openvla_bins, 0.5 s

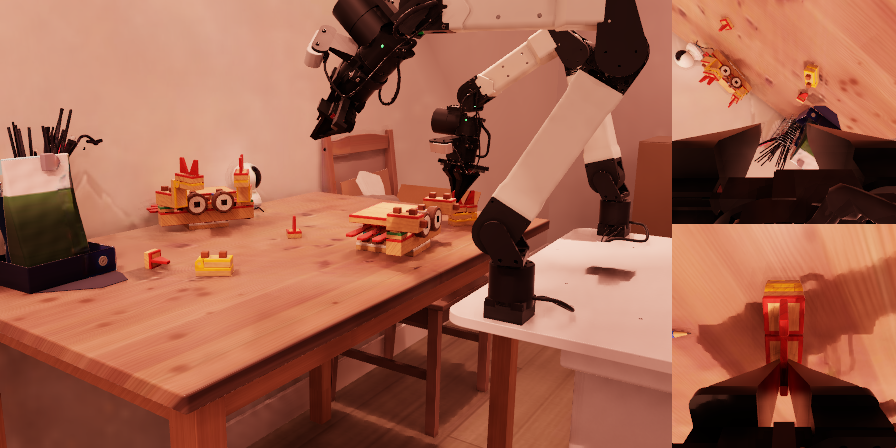R 290 -65 1560, -15 98 14, 41 19 -89, 5. L -23 -154 1010, -55 52 65, -20 68 -71, 45. Camera 334, 0 -98 -21

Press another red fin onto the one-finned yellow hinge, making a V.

128 130 129 128 128 128 0 128 128 128 128 128 128 133
